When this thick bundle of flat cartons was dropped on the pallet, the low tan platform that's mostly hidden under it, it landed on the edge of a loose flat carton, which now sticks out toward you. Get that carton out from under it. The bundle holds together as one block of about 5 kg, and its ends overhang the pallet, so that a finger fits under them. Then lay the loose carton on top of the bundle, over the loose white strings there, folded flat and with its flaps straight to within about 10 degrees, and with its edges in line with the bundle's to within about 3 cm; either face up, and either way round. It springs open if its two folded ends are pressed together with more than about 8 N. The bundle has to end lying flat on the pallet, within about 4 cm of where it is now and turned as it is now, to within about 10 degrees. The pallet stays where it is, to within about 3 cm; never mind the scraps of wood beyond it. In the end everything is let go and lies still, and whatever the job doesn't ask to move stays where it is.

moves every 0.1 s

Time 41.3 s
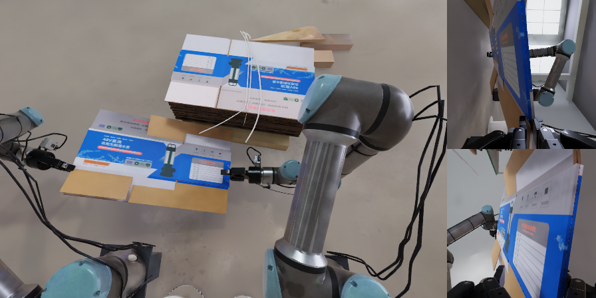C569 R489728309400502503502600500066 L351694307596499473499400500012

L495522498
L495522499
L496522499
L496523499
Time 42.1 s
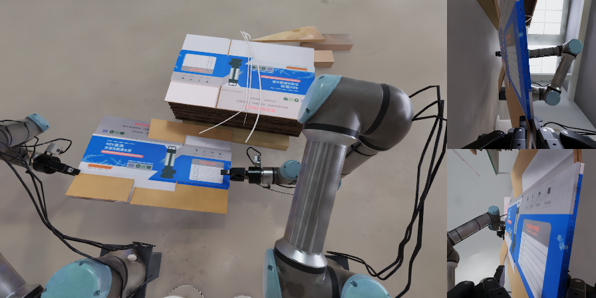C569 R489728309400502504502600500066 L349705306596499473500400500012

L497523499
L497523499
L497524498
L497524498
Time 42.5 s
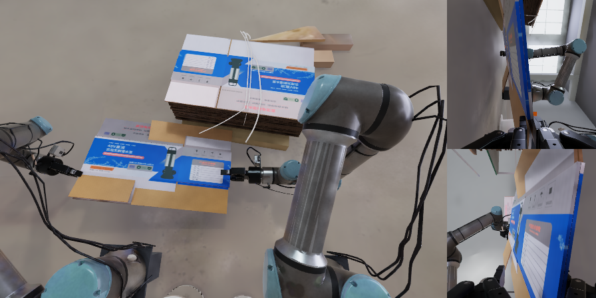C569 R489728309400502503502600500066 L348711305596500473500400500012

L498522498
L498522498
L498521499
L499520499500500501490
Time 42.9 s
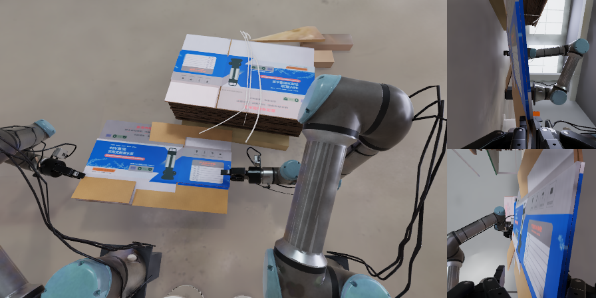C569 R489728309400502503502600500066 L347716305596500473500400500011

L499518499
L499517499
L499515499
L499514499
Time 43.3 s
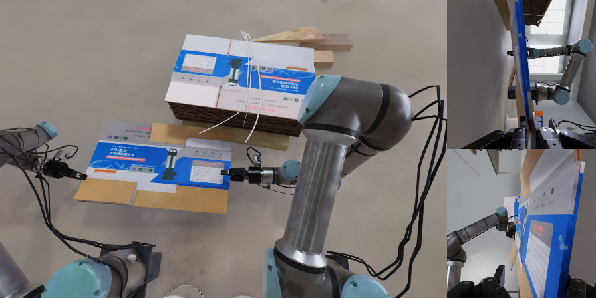C569 R489728309400502503502600500066 L347720305596501473501400500011

L499512499
L500511499
L500510499
L500508499
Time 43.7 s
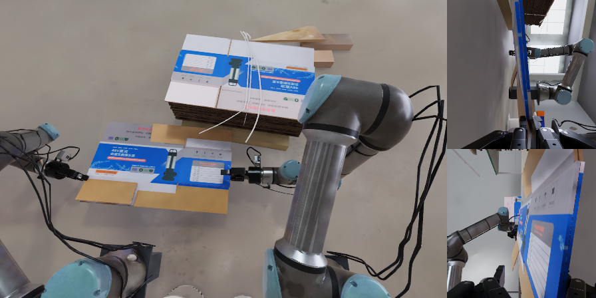C569 R489728309400502503502600500066 L347723304596501473501400500011

L500508499
L500507500
L500507500
L500506500
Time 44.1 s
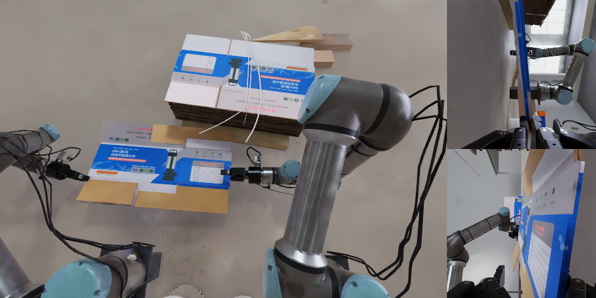C569 R489728309400502503502600500066 L347724304596501473501400500011

L500506500
L500505500
L500505500
L500505499
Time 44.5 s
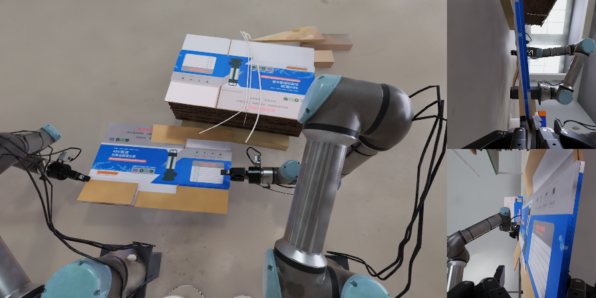C569 R489728309400502503502600500066 L347725304596501473501400500011

L500505499
L500504499
L500504500
L500504500
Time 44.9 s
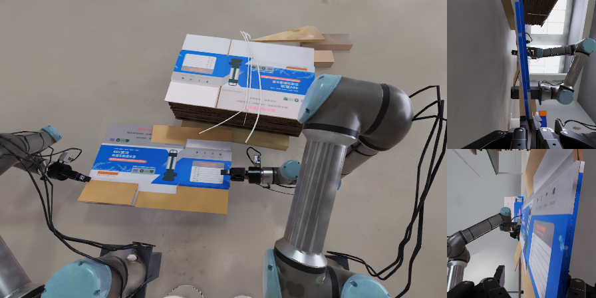C569 R489728309400502503502600500066 L347726304596501473501400500011

L500504500
L500505500
L500505500
L500504500
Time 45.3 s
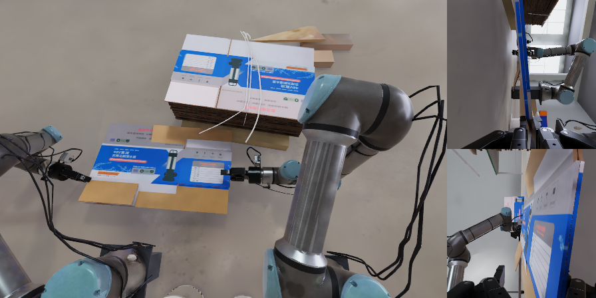C569 R489728309400502503502600500066 L347728304596501473501400500011

L500502500
hold
hold
hold
R500500500500500501460
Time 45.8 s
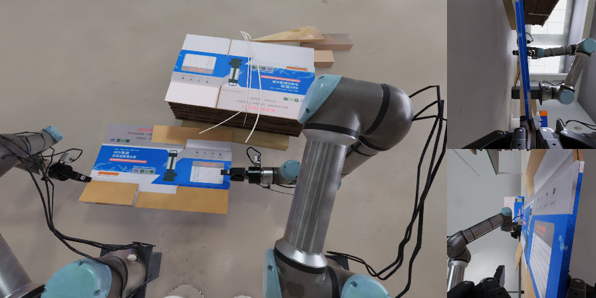C569 R489728309400502503502600500066 L347728304596501473501400500011

R501500500500500501460
R502500500500500501460
R503500500
R504500499499500501460
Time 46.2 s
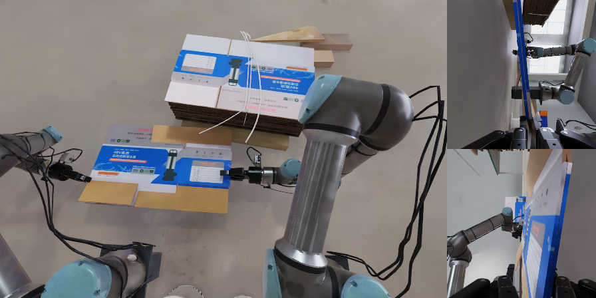C569 R490728309400502503502600500034 L347728304596501473501400500011

R504500499499500501460
R504500499499500501473
R504500499500500501474
R504500499500500501480
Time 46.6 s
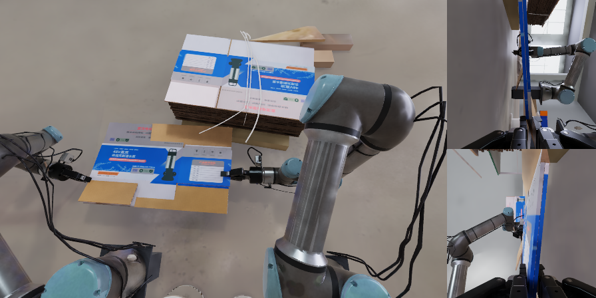C569 R491728309400501503501600500014 L347728304596501473501400500011

R504500500500500501486
R503500500500500501486
R503500501500501500486
R502500501
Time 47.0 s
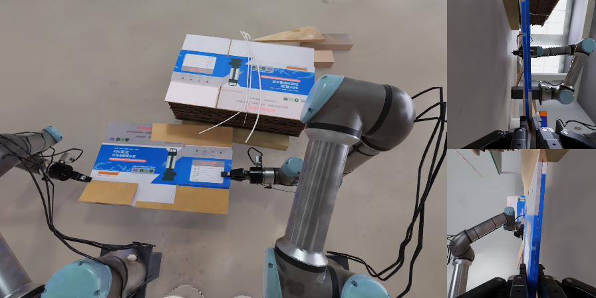C569 R491727309400500503500600500013 L347728304596501473501400501011

R502500501
R502500501
R502500501
R502500502
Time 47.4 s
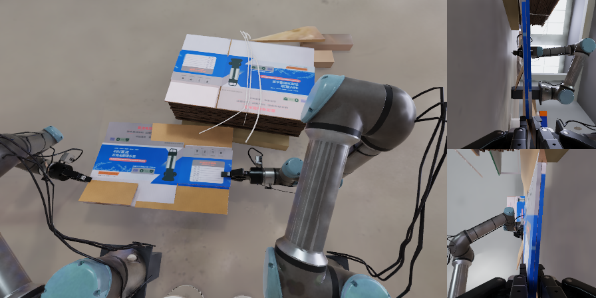C569 R491727309400500503500600500013 L347728304596501473501400501011

R501500502
R501500502
R501500502
R501500502
R501500502
R501499502 L499500499501500501530
R501499502500500501490 L499499499501500501530
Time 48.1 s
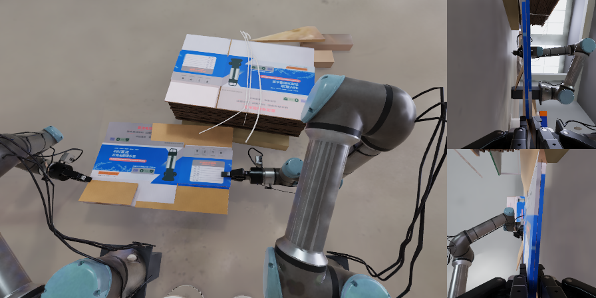C569 R491727309400500504500600500013 L347728304596501473501400501011

R501498502 L493498501501500501530
R501496501500500503490 L488495503501500501530
R501497500 L488495503500500500520
R501497499 L485493504500500500506
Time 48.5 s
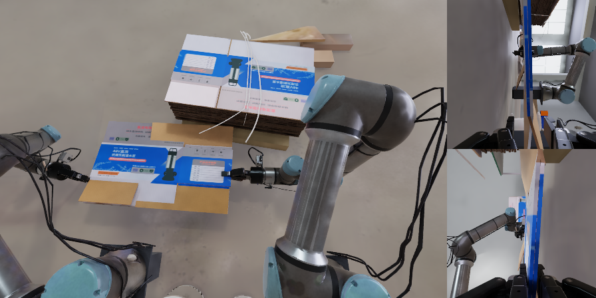C569 R491727309400498504498600500013 L345727305596502473502400500041

R501496497 L483492504
R501496495 L481491505
R500495494 L480490505
R500494493500500501490 L479489505
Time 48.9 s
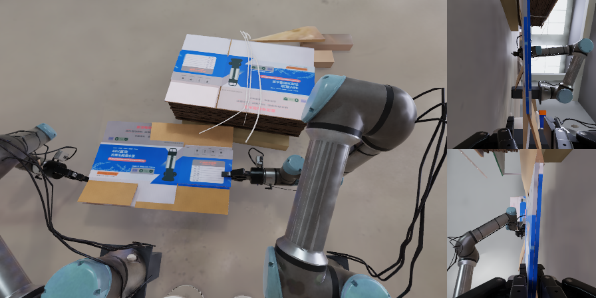C569 R492726308400497504497600500013 L341725306596502474502400500041

R500495494 L482490504
R500493491 L486487503
R501491488 L489484502
R501490486 L492481502
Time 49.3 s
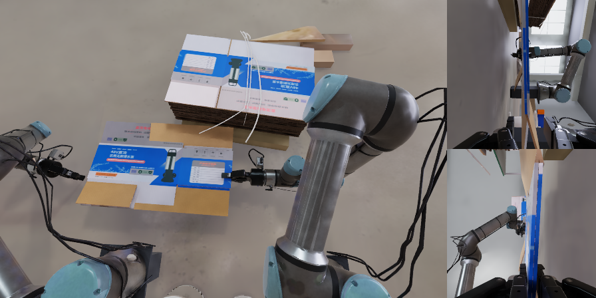C569 R492724306400497504497600500013 L337723307596501474501400500041

R501489484 L493477502
R501488483 L493475502
R501488482 L493474502
R501489484 L494477502
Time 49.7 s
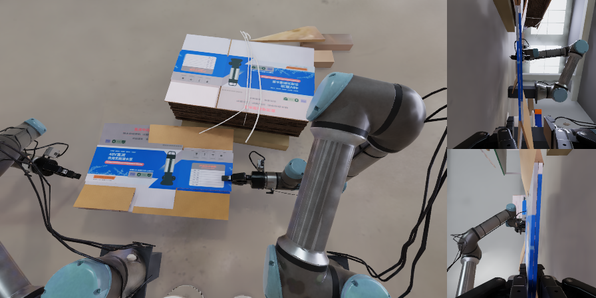C569 R492722302400497504497600500013 L336717307596501474501400500041

R501489484 L495477501
R501489484 L495477501
R501488483 L495476501
R501488482 L495475501
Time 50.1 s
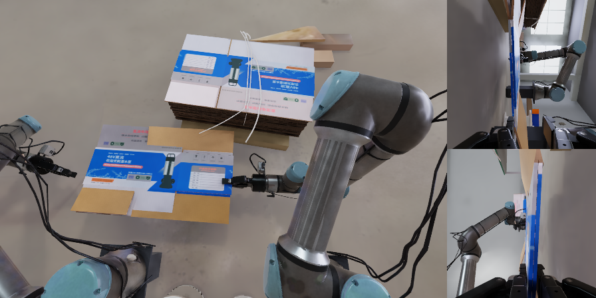C569 R492719299400497504497600500013 L335712308596501474501400500041

R501488482 L495474501
R501488481 L495474501
R501489483 L496476501
R501481475 L493463501
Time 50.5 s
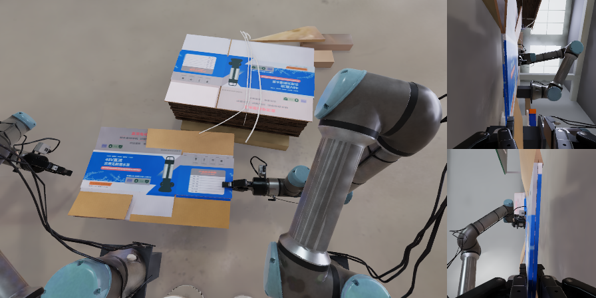C569 R492716294400497504497600500013 L333706308596501474501400500041

R501473467 L491449502
R501458469 L488436503
R501446473 L487426503
R501436483 L486422504
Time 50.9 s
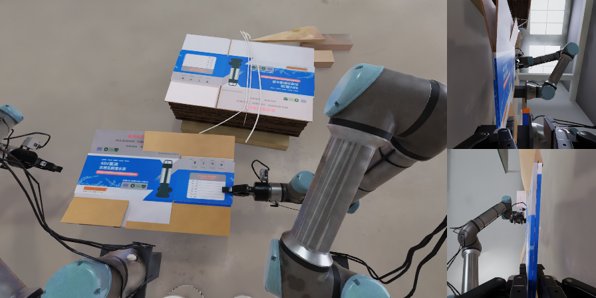C569 R493708288400497504497600500014 L331693308596501474501400500041

R502430491 L485421504
R502439497 L488438503
R503451501 L491455502
R504462504 L494470501
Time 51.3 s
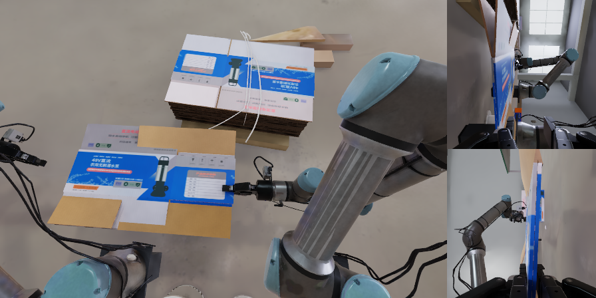C569 R493693287400497504497600500014 L328678309596501474501400500041

R504470506 L497481500
R504473507 L498486500
R504475508 L498489500
R503481506 L498492500
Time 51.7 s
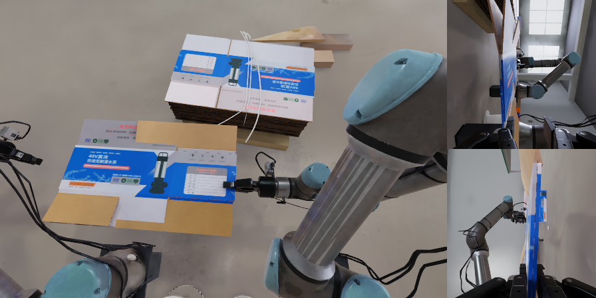C569 R494686288400497504497600500014 L328674309596501474501400500041

R504481507 L498494500
R504482507 L499496500
R505480508 L499497500
R505479509 L499498500
